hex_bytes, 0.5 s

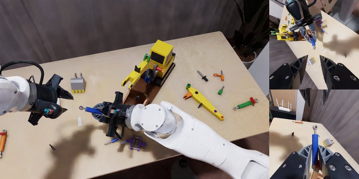R -133 659 328, -83 47 31, 16 -33 93, 16. L -212 560 305, 31 89 34, -49 46 -74, 33. Camera 819, 0 84 54, 100 0 0

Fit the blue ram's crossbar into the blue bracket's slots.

800800800800800800FFF85A839920A4AA21AED98B
